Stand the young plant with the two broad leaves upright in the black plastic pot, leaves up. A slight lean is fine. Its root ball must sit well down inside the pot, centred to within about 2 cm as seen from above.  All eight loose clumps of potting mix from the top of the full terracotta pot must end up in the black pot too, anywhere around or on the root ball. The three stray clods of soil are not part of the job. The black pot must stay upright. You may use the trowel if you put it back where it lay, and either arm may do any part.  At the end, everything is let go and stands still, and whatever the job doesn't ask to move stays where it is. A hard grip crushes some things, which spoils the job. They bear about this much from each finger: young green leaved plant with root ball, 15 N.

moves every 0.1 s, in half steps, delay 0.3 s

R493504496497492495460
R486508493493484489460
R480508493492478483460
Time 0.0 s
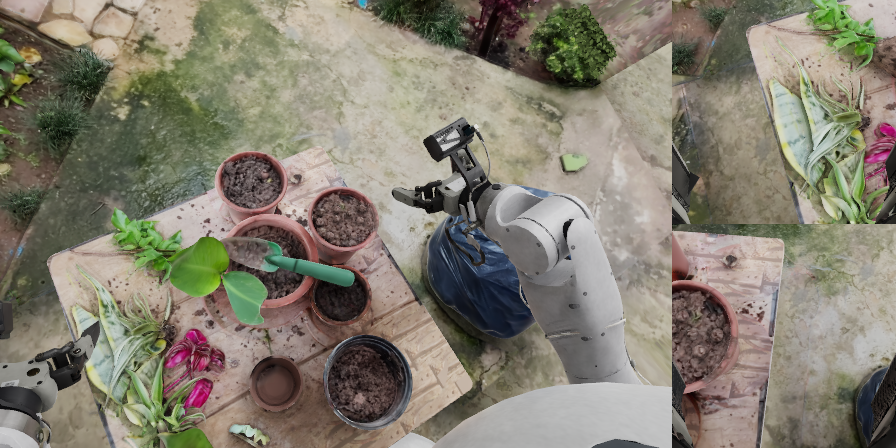C563 R558667362452555568580497560121e627665260 L430667289482557580597499522121e498661195

R477508491491474482460
R475506492491472482460
R478508493491474480473
R476508494491474480488e517478576
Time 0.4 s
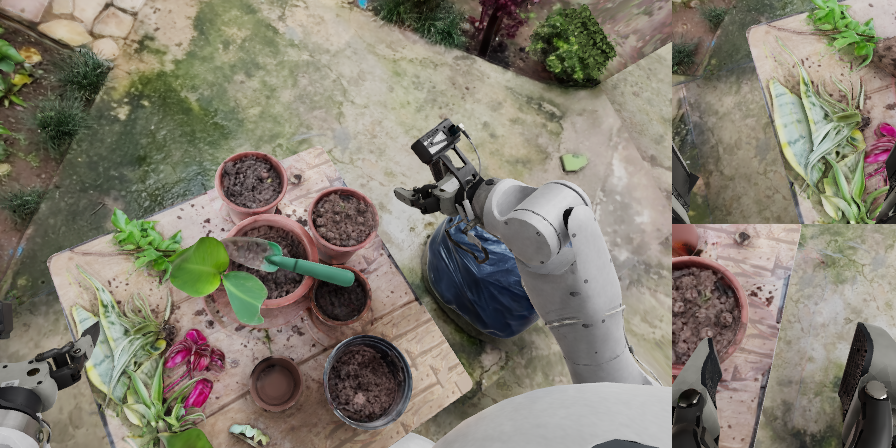C563 R555670360449564558572494570071e627665266 L430667289482557580597499522121e498661195

R476508494489472482500e522472581
R483510496491472480500
R481508497491474480500
R476508494491474482500e509460578
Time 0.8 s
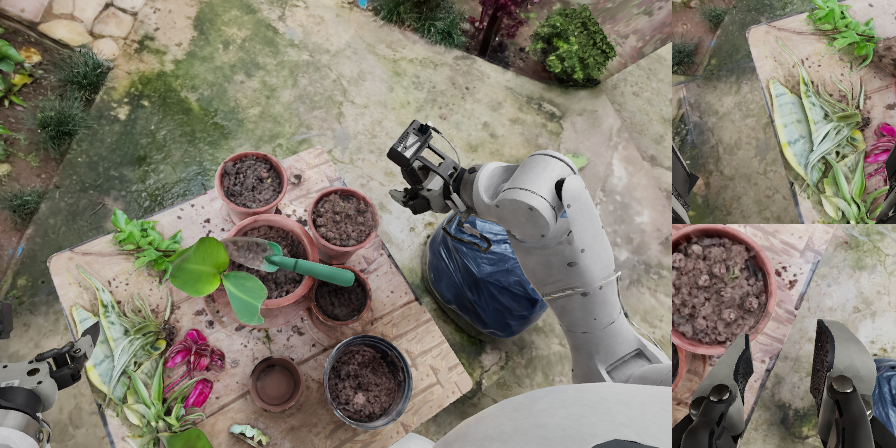C563 R550672357448575541555492583037e628662279 L430667289482557580597499522121e498661195

R476508494491474482500e529440592
R487512497492474477500
R487508499493474479500
R490502502497484486500e510448557
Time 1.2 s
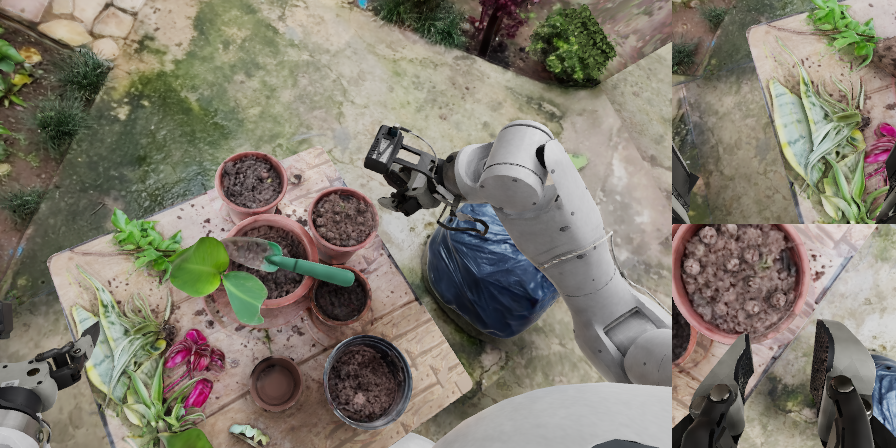C563 R545675354451583526539494592037e629657291 L430667289482557580597499522121e498661195

R493502504497488488500e503456547
R492506500495486489500
R489506498495486489500
R489502497496488491500e494464532
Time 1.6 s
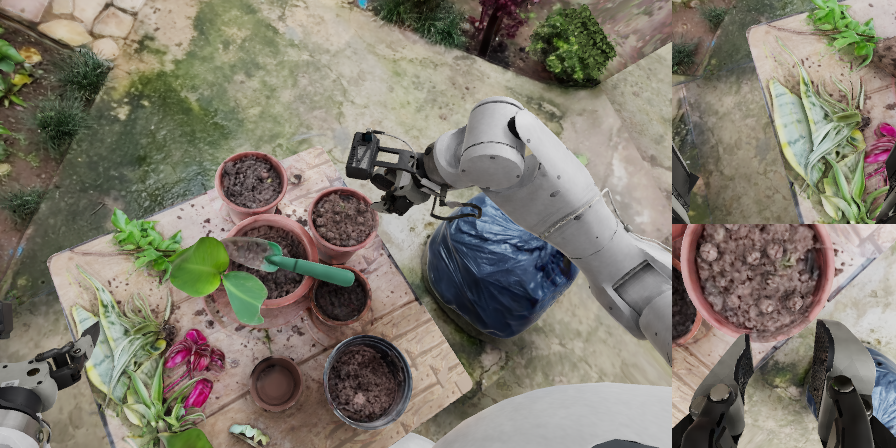C563 R542677352459590513521496598037e631645307 L430667289482557580597499522121e498661195

R491502498498488490500e494464532
R495504503498488490500
R491504498496488491500
R491500498497494495500e492478518
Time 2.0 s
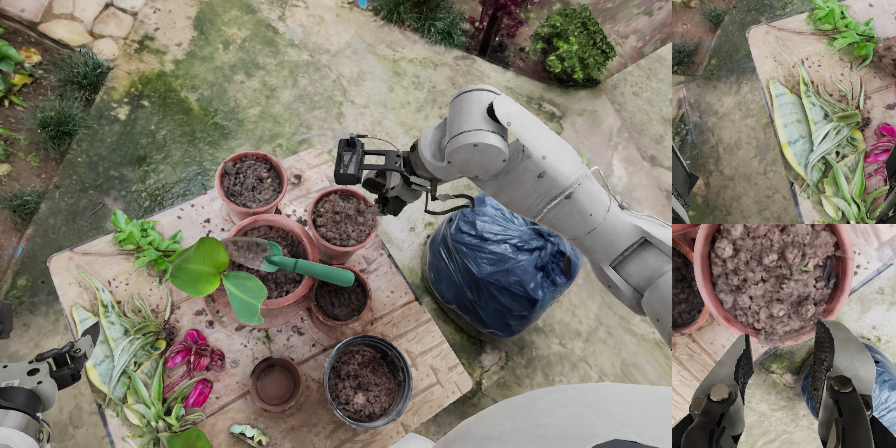C563 R539678351465593505511499599037e629639313 L430667289482557580597499522121e498661195

R496498501
hold
hold
hold
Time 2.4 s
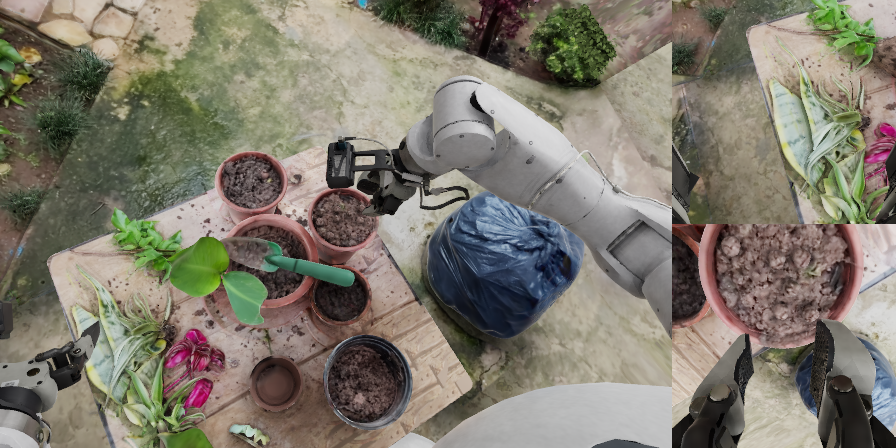C563 R538679350469595501505501600037e627634317 L430667289482557580597499522121e498661195

hold
R501504504502490493485
R501508506505482486485
R500508508507476480491
R500508510509472477500e472444536
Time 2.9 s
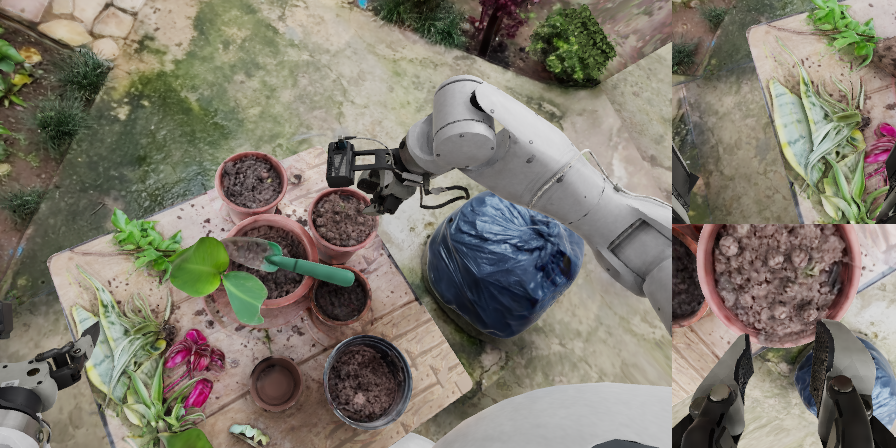C563 R538679351470595501504500600034e627633318 L430667289482557580597499522121e498661195

R501508514509470477500
R501508514509472477500
R498510511509472477500
R498510511509470477500
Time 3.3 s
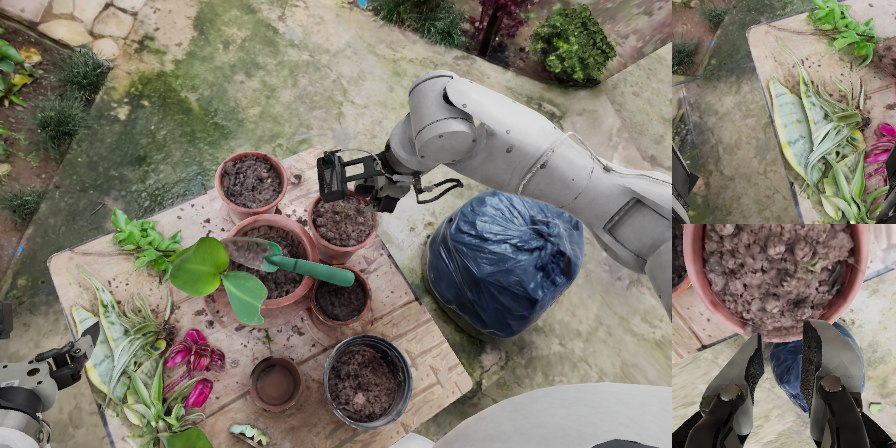C563 R539682352482598501489497599023e623626322 L430667289482557580597499522121e498661195

R498510511508470475500e455452517
R498508511507472478500e454456513
R498502509505484486500
R500504508505484486500
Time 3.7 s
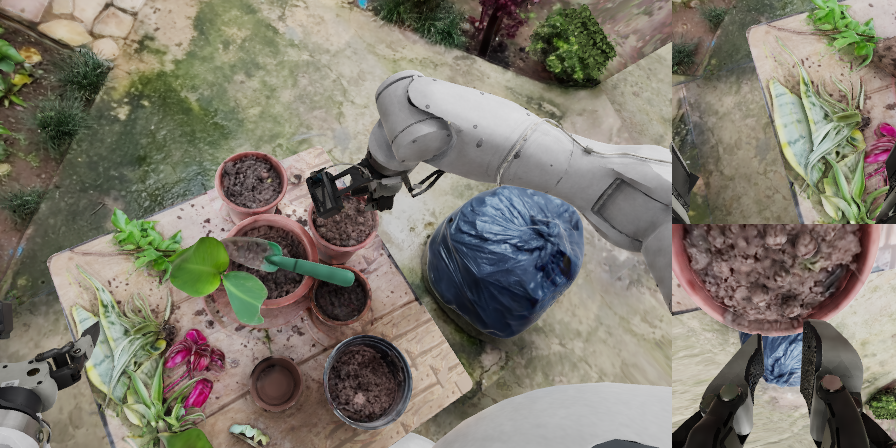C563 R540684354497600504467495594023e616618326 L430667289482557580597499522121e498661195

R500508508506476482500
R497506505505482486500e468468504
R497504505505484486500e470466503
R500504510508480484500
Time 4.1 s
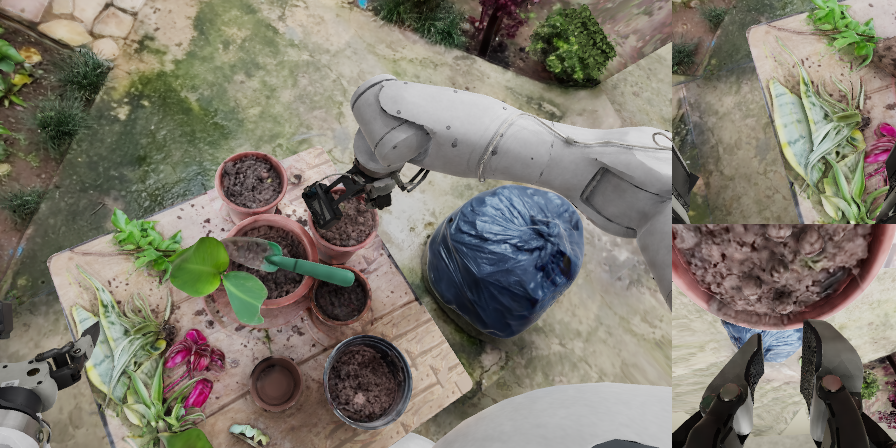C563 R540686356511599509451498587023e608612328 L430667289482557580597499522121e498661195

R497502505506488490500
hold
hold
hold
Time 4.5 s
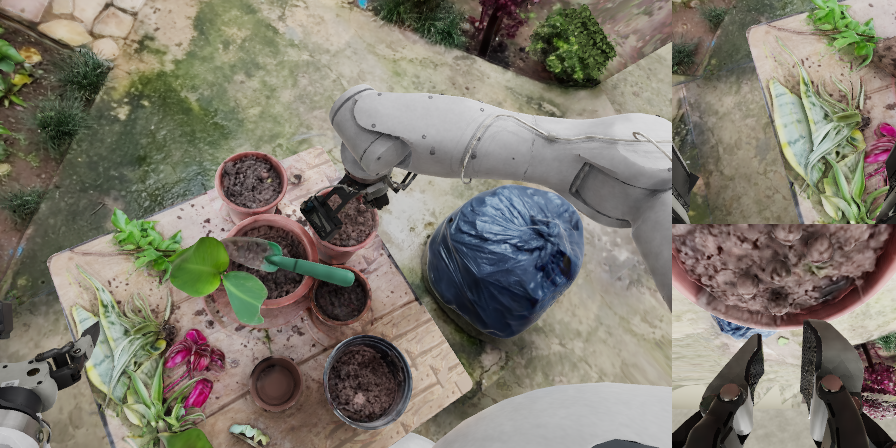C563 R540688357519597514440500580023e603608328 L430667289482557580597499522121e498661195

hold
R500514498
R499528494
R500532492
R501528494e488484501
R499520496e486472501
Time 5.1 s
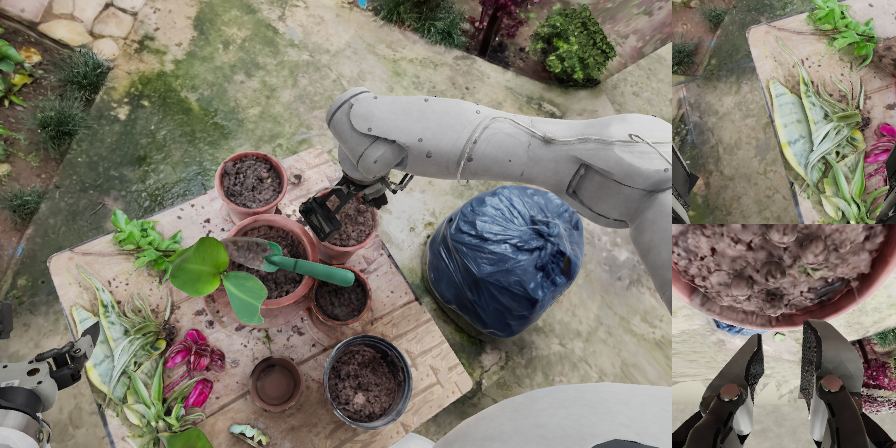C563 R540689358519597516440499580023e602608328 L430667289482557580597499522121e498661195

R503508503
R502504501500498498484
R502504501500500498484
R502504500500500500491
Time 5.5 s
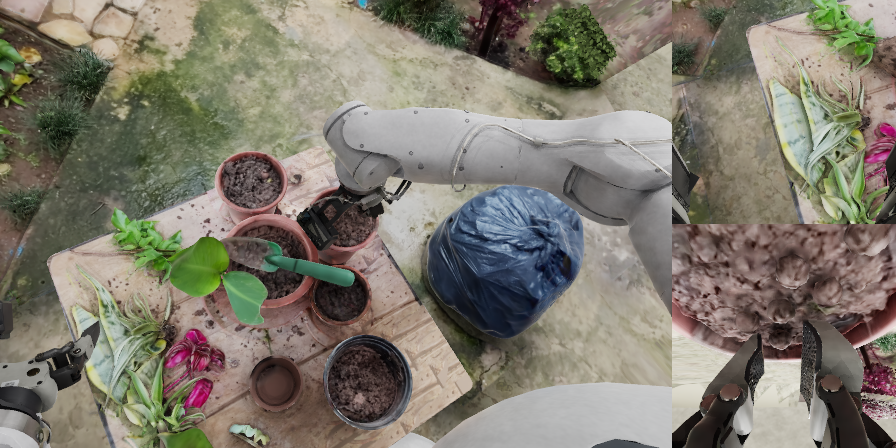C563 R540694356519597515440500580023e600606328 L430667289482557580597499522121e498661195

hold
hold
hold
R502484500
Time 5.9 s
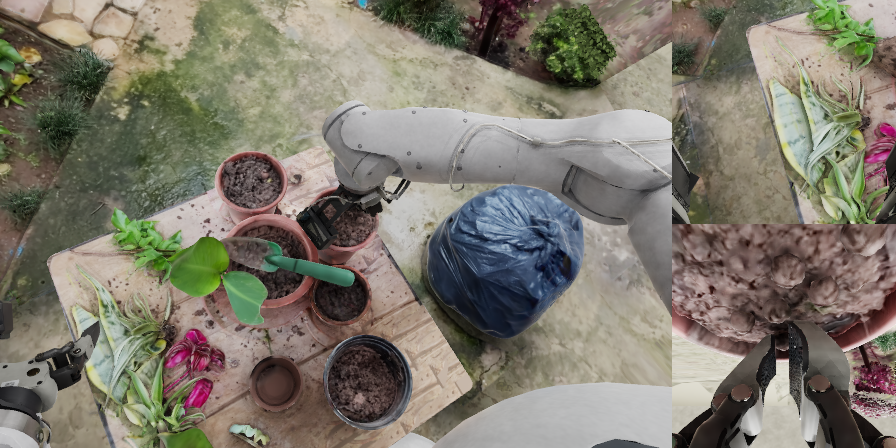C563 R540694357519597515440500580007e599606328 L430667289482557580597499522121e498661195

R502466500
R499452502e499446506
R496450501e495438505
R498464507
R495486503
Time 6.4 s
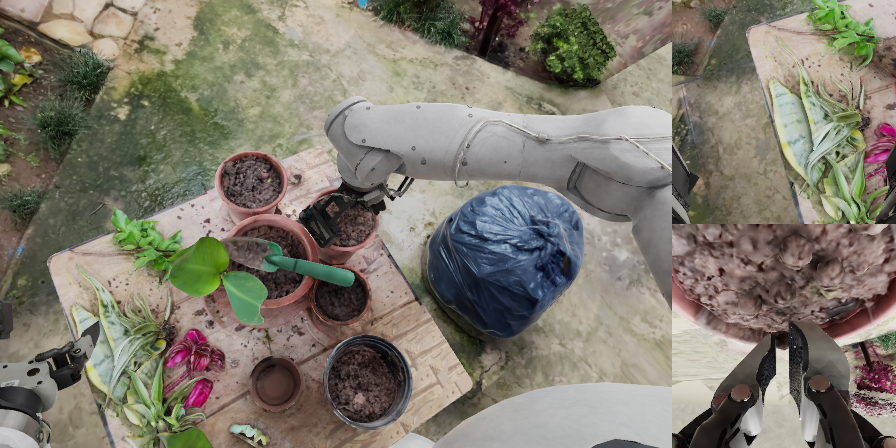C563 R541691356520597514440501580007e600604328 L430667289482557580597499522121e498661195

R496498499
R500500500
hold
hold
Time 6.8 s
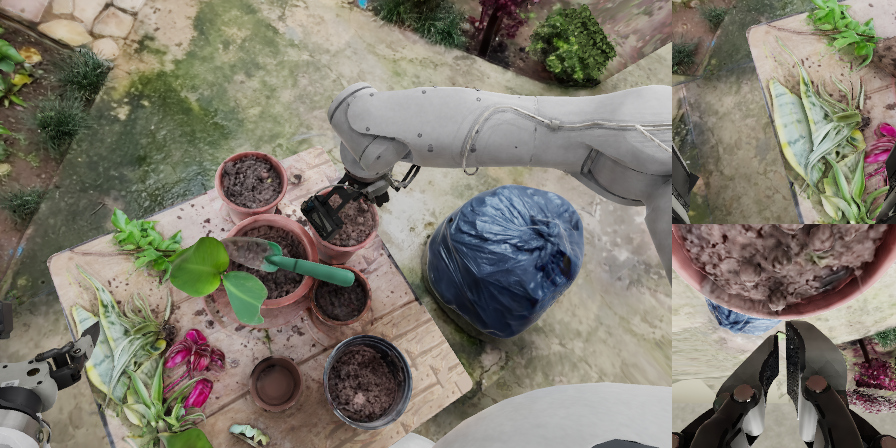C563 R541685357520597515440500580004e600597329 L430667289482557580597499522121e498661195

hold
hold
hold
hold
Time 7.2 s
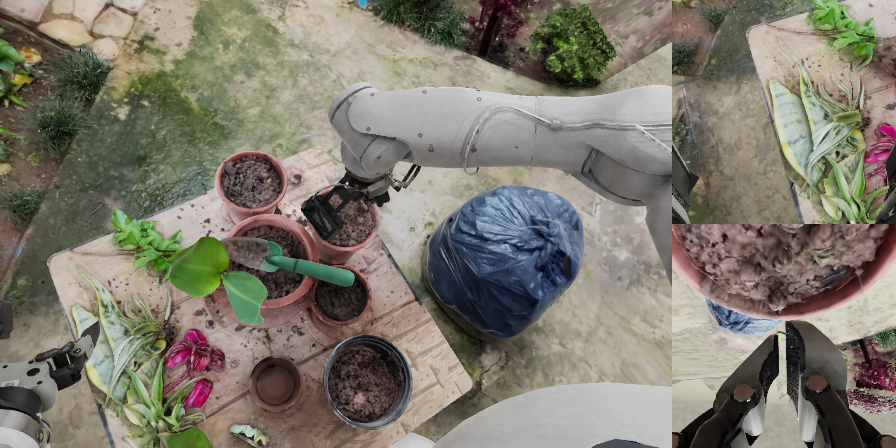C563 R541685357520597515440500580004e600597329 L430667289482557580597499522121e498661195

R496500499500512500522
R493500496500522500522
R490502494500528500514
R489506490500532500500e467482492
R489506490500534500500e463478491
R492500500503534497500
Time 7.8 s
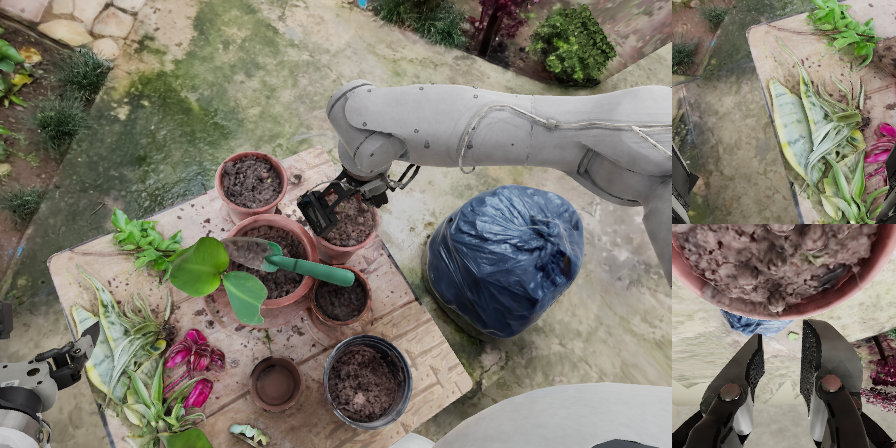C563 R540685357521597513449500586023e598597329 L430667289482557580597499522121e498661195

R491500498501534498500
R490504494500534500500
R489506490500534500500e473492490
R489504490500534500500e471488491
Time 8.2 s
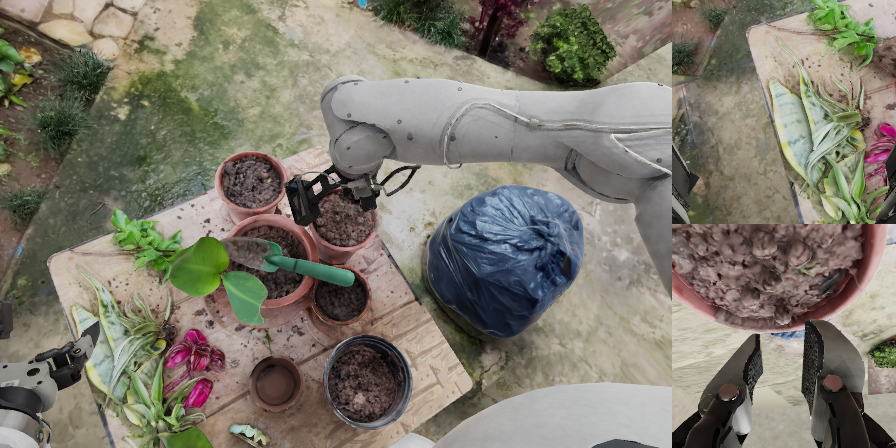C563 R538686355524597507472500596025e592595327 L430667289482557580597499522121e498661195

R489500498502534500500
R489500497500534500500
R492504492500534500500
R489506488500534500500e479498491
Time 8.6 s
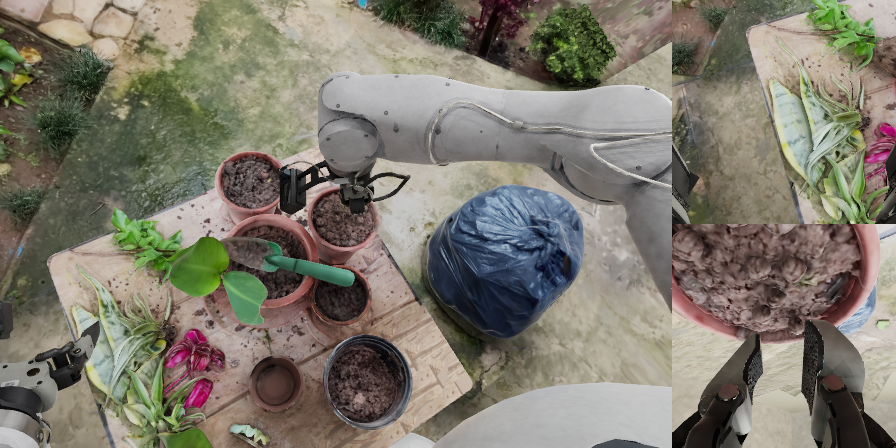C563 R536687353524597501497500600025e588594326 L430667289482557580597499522121e498661195

R489506490498530500500e477494491
R494502499501526498500
R496498501502514500500
hold
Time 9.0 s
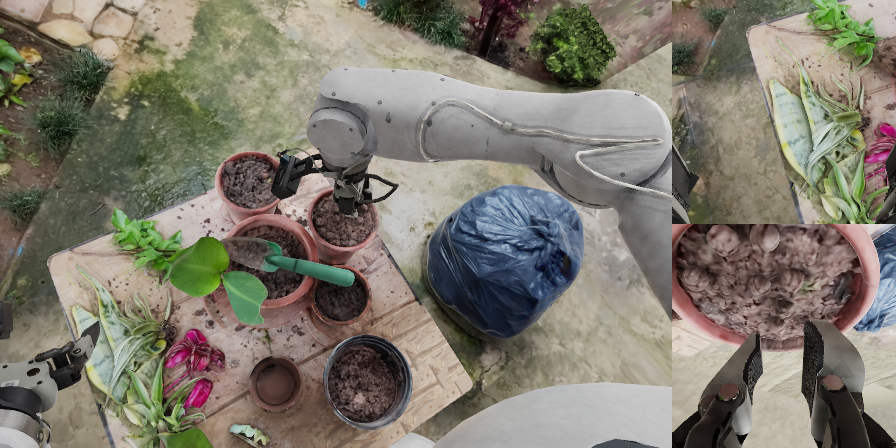C563 R535688352523597494522501598025e585595325 L430667289482557580597499522121e498661195

hold
hold
hold
R499510502500496500500
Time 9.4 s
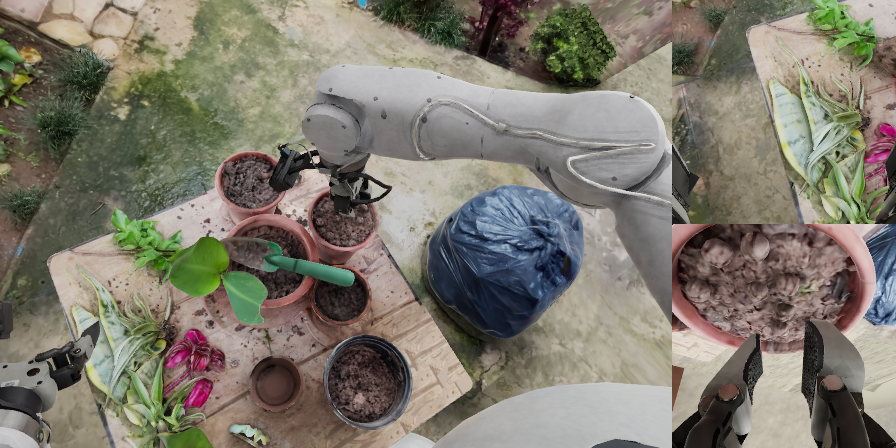C563 R534688352523597493530500595025e584595324 L430667289482557580597499522121e498661195

R499518504500490500500
R500522502500488498500
R500516500500494498500
R500514500
R500514500e486494493
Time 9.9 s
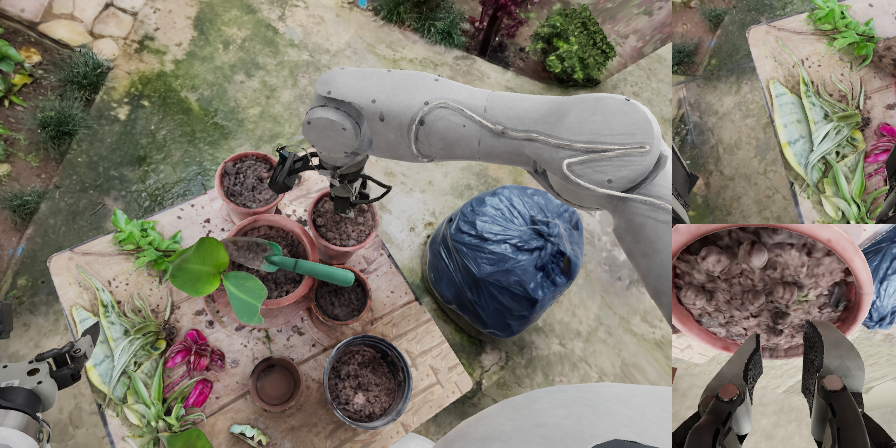C563 R534690352523597494526500597025e583596324 L430667289482557580597499522121e498661195

R500516500e484494492
R501506504
R500506502
R498508500
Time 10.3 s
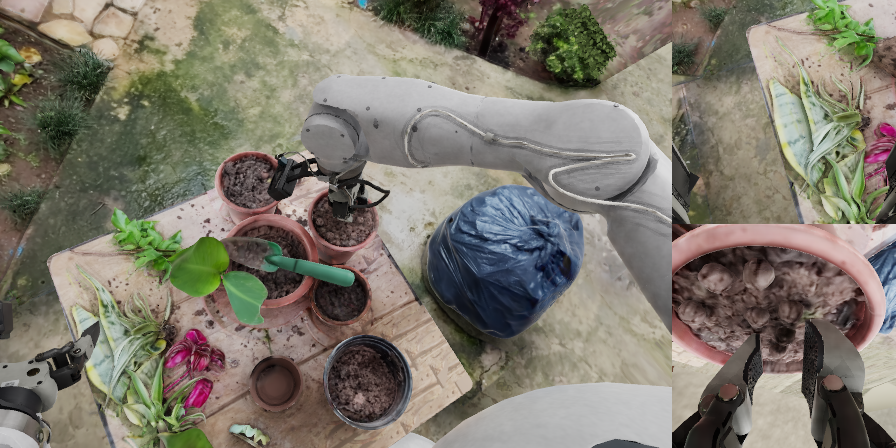C563 R534693352523597493525501597025e581597323 L430667289482557580597499522121e498661195

R500506500
R500504498
hold
hold
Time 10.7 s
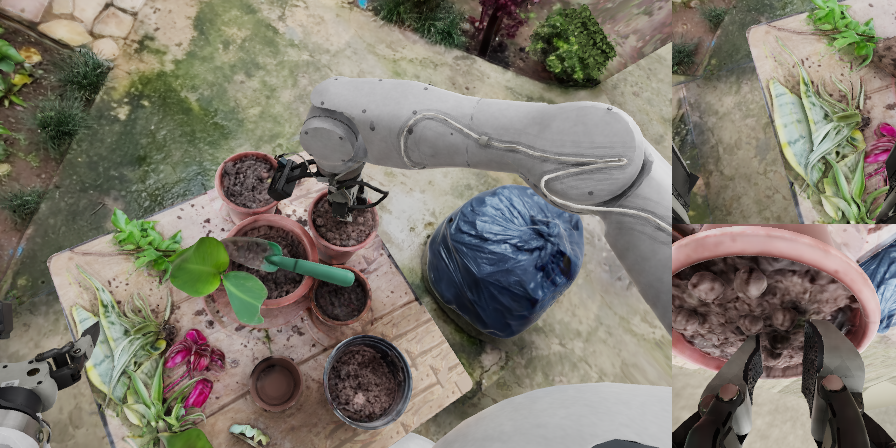C563 R534694353524597494525500597025e580597322 L430667289482557580597499522121e498661195

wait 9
R502504500
R502506500
R501506498
R501506498
R501506498
R501506498
R501506498
R501506498
R501506498
R501506498
R501506498
R501506498
R501506498
R501506498
R501506498
R501506498500500500481
R501506498500500500481
R502506500500500500489
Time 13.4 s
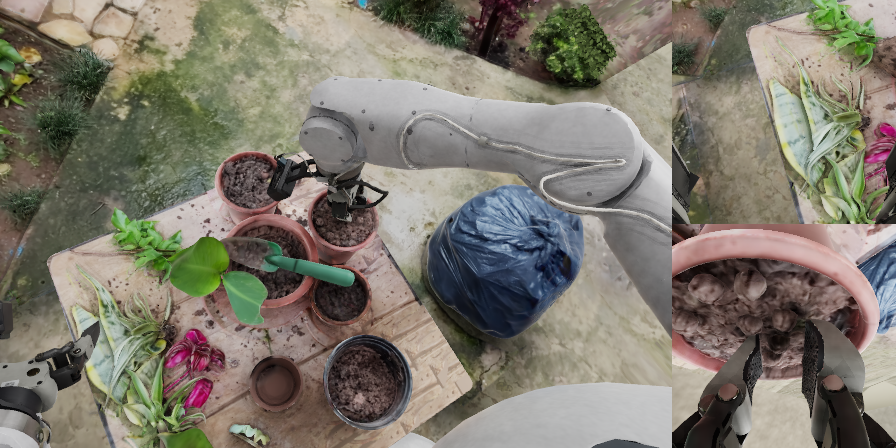C563 R533694353524597494524500597025e580597322 L430667289482557580597499522121e498661195

R504504499
R504504499
R504504499
R504486499
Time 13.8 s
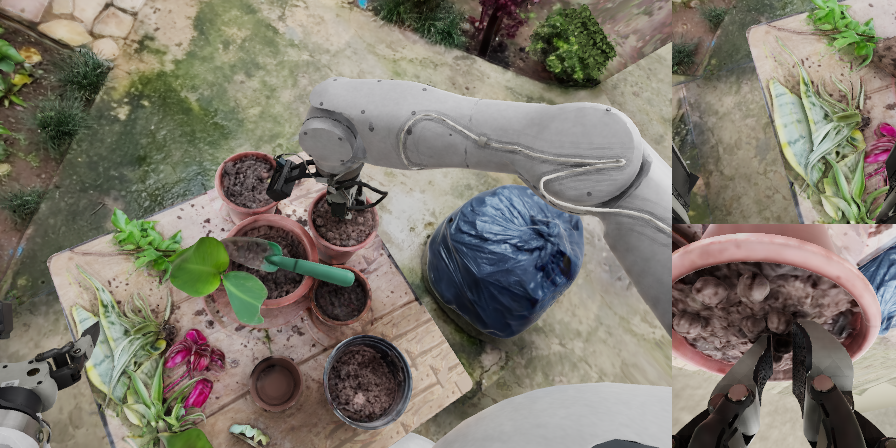C563 R533694352523597494524500597011e580597322 L430667289482557580597499522121e498661195

R504468499
R502454501
R499448504
R497468503
R497486503e495486497
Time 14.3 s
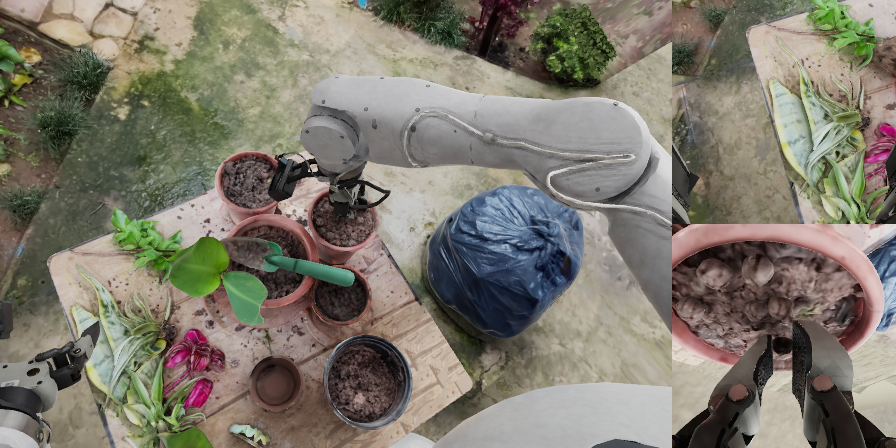C563 R534691352524597494524500597011e581595323 L430667289482557580597499522121e498661195

R500494500
R501494504
R499496502
hold
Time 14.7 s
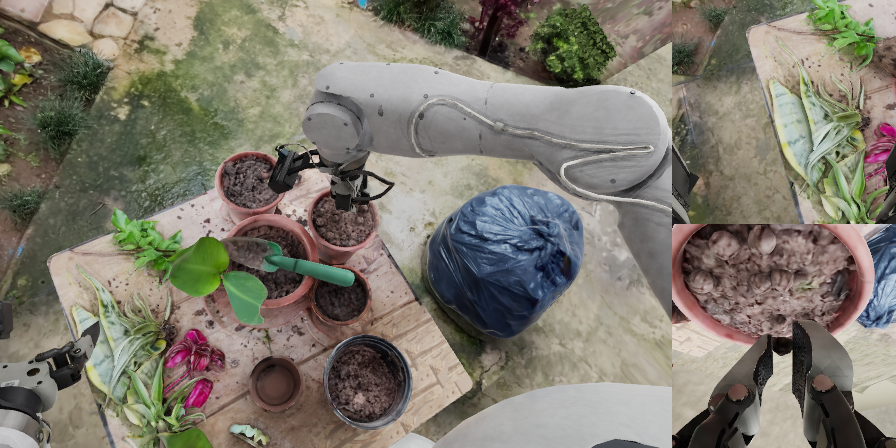C563 R534686352523597494525500597011e582591323 L430667289482557580597499522121e498661195

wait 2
R501492471495494505490
R502488440492490510490
R504490450494492508504
R504488450492492508500
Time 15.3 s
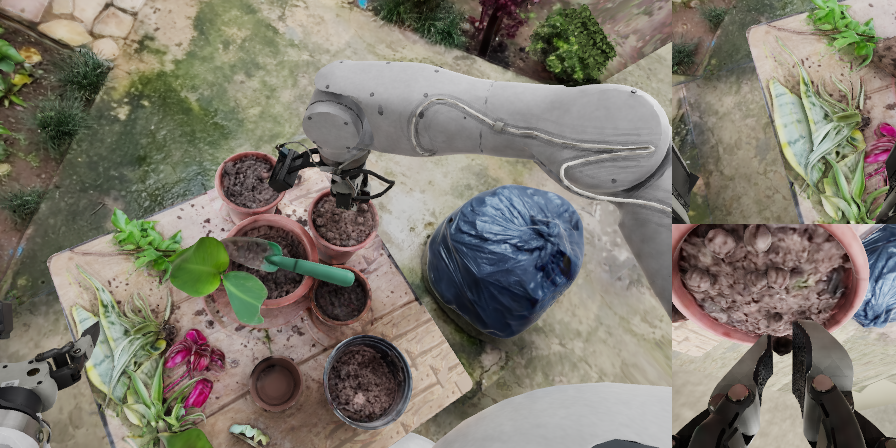C563 R534686352524597494524500597011e582590323 L430667289482557580597499522121e498661195

R503488437490490511490
R505488427491488513490
R504492458496494507504
R504494458494494508500
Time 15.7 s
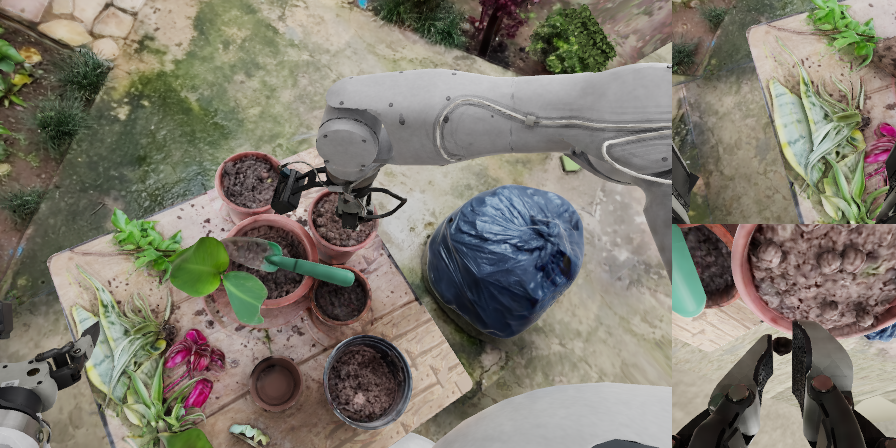C563 R534684340517598490517507598011e588584325 L430667289482557580597499522121e498661195

R502496440492492510490e523482503
R505496427490488511490e528484504
R507498428489488513504
R505500429489488515500
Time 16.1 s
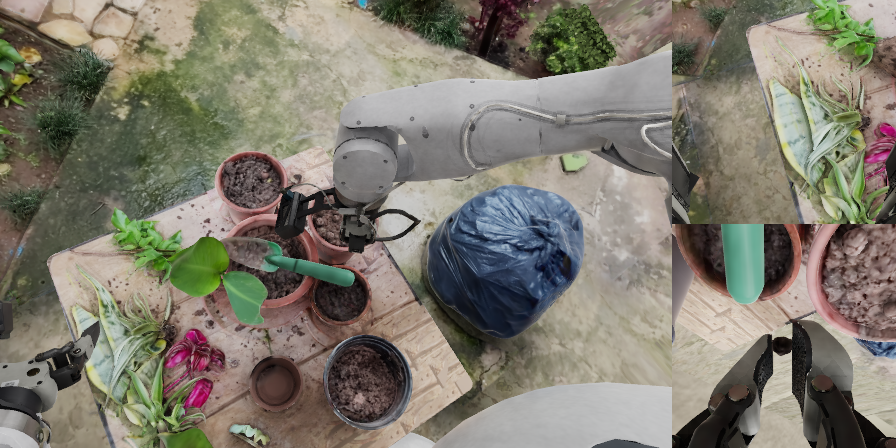C563 R534683329511598486510513599011e594581326 L430667289482557580597499522121e498661195

R505500429489486515490
R505500427489486513490
R507502426489486513504
R504502425489486515500e529522509
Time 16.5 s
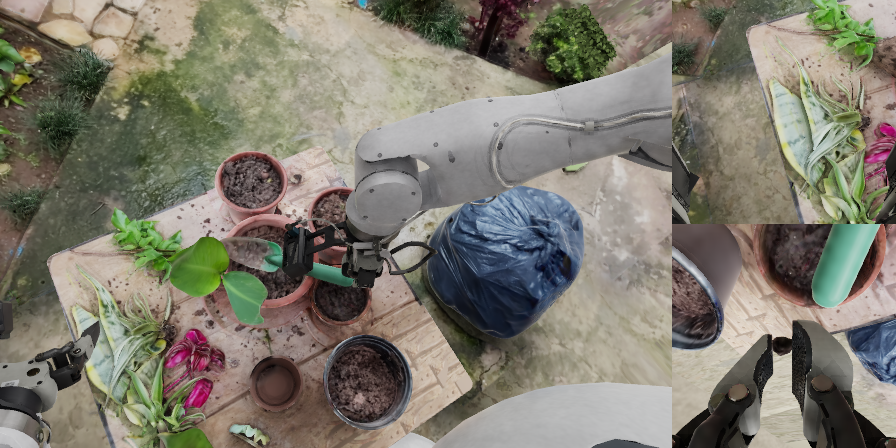C563 R535683314504598479499521598011e600579327 L430667289482557580597499522121e498661195

R505502453492492508490e522522507
R505502452490494509490
R503504444490492511504
R505504437490490509500
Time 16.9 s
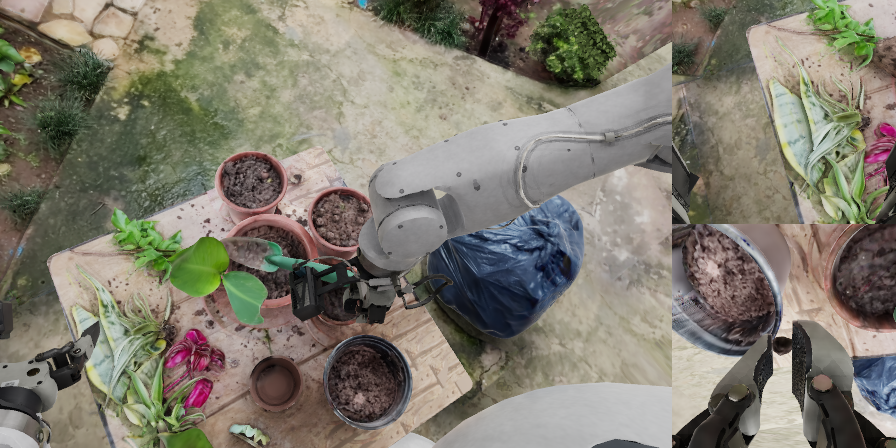C563 R536683300497596473487526596011e604580328 L430667289482557580597499522121e498661195

R504504450492492508490
R503502460494494508490
R504502466495494505504
R501502471497496505500
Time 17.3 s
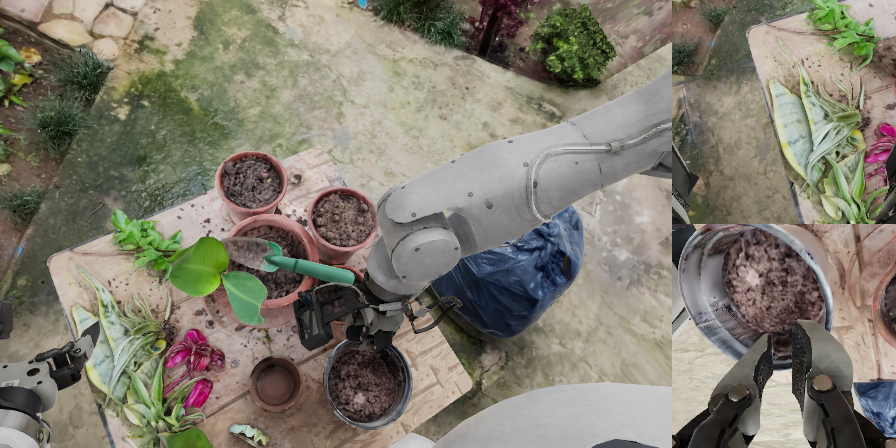C563 R536683290493594467480531593011e606583329 L430667289482557580597499522121e498661195

R501502477497496503490e507518502
R502502481497496503490e507518502
R502502481497498503504
R502500483497498503500
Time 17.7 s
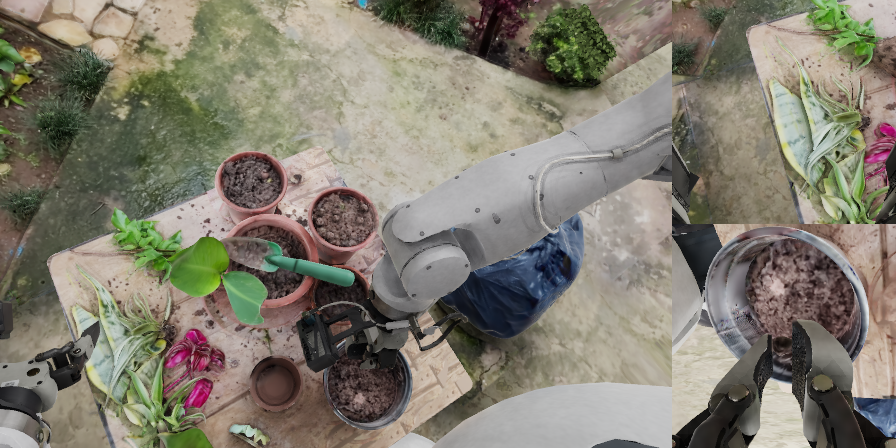C563 R537684283490593464475532591011e607584329 L430667289482557580597499522121e498661195

R500500484497498503490
R501502485
R502502489499498502504
R501500496
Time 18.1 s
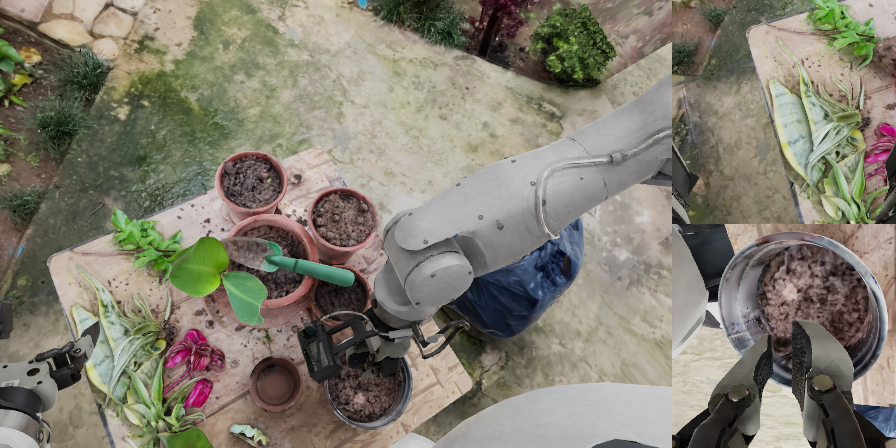C563 R537684280489592463473534590011e607586330 L430667289482557580597499522121e498661195

R501500498498500500490
hold
R500500498500502500504
hold
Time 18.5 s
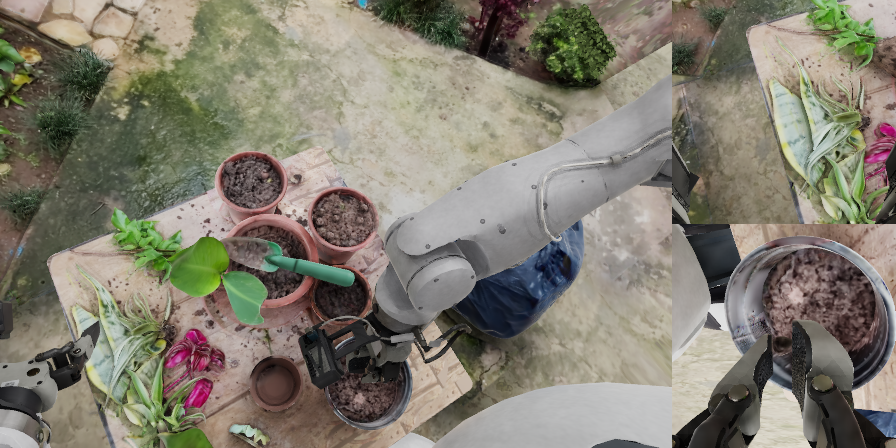C563 R537684279489592462472534590011e607587330 L430667289482557580597499522121e498661195

R500500498498500500490
hold
R500500500500500500504
hold
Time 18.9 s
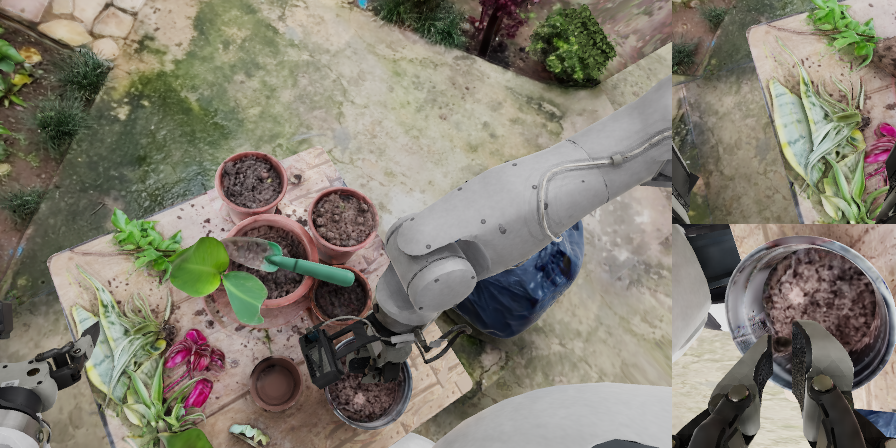C563 R537684279489592462472534590011e608587330 L430667289482557580597499522121e498661195

R498500500500500500490
R497522495
R495542487500500500504
R499556480
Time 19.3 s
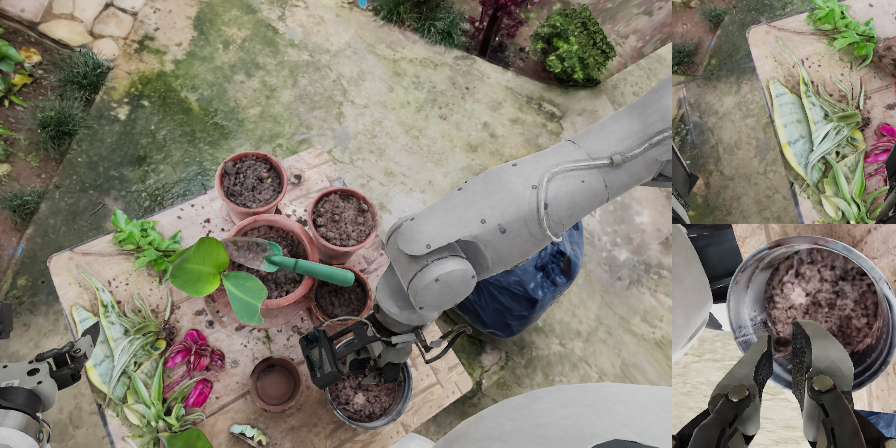C563 R537684279489591461472534590011e607587330 L430667289482557580597499522121e498661195

R499554480500500498490
R502548481
R501534487500498498504
R502526491e494528499
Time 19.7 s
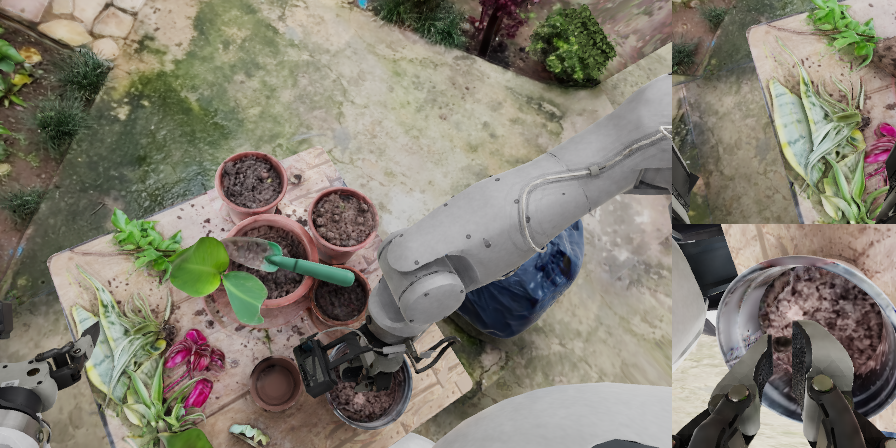C563 R535691276488591461472534590011e604591330 L430667289482557580597499522121e498661195

R500524492500500500490e498526499
R500520492
R501518494500500500504
R501518496
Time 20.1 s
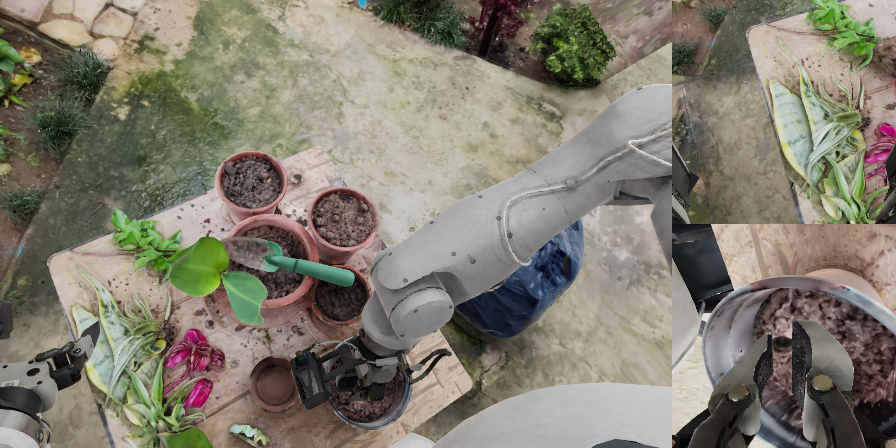C563 R535698274488591461472534590011e601596329 L430667289482557580597499522121e498661195

R501518496501498498490
R501512498
R503510495500500498515
R503512497500500500515
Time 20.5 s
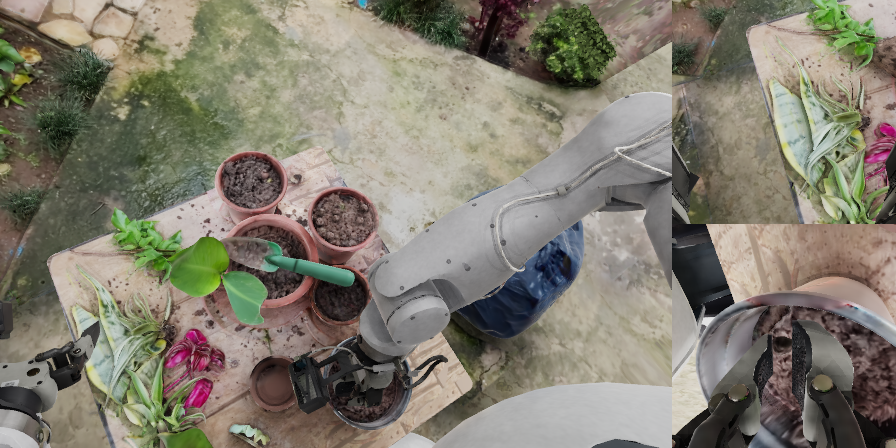C563 R535701273488591461472535590011e601599329 L430667289482557580597499522121e498661195

R501510498500500500512
R502506500
R502504500
R504502499
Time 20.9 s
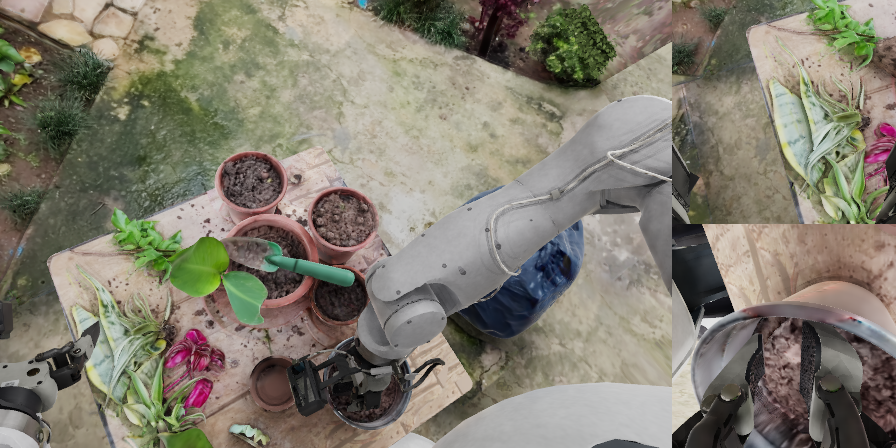C563 R534703272488591461472535590023e599600329 L430667289482557580597499522121e498661195

R504502499
hold
hold
hold
